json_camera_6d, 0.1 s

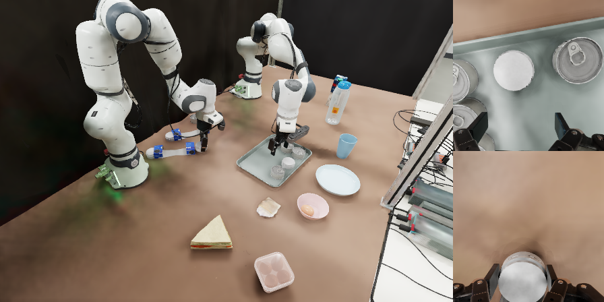R -125 -27 1247, -12 78 61, 16 62 -77, 63. L 257 0 1162, -1 74 67, -79 40 -46, 87. Camera 801, 0 -77 -64
{"right": {"position": [-0.125, -0.027, 1.247], "rotation": [0.979, -0.003, 0.203, 0.161, 0.621, -0.767], "gripper": 0.063}, "left": {"position": [0.257, 0.000, 1.162], "rotation": [0.612, 0.535, -0.583, -0.791, 0.402, -0.462], "gripper": 0.087}}

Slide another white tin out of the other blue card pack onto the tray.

{"right": {"position": [-0.121, -0.044, 1.230], "rotation": [0.976, -0.002, 0.218, 0.172, 0.624, -0.762], "gripper": 0.022}, "left": {"position": [0.217, -0.024, 1.186], "rotation": [0.661, 0.527, -0.534, -0.749, 0.423, -0.510], "gripper": 0.087}}
